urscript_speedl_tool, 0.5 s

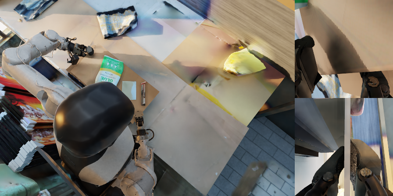R -59 1091 214, -17 -4 98, 3 -100 -4, 3. L -383 1060 605, 83 55 -11, -56 80 -21, 48. Camera 1198, 0 96 27, 100 0 0

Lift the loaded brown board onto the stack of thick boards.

speedl(in_tool([0.000, -0.001, 0.001, 0.02, 0.00, -0.02]), a=5) # right
rq_move(255) # right
speedl(in_tool([-0.012, 0.013, -0.020, 0.00, 0.00, 0.00]), a=5) # left
rq_move(157) # left
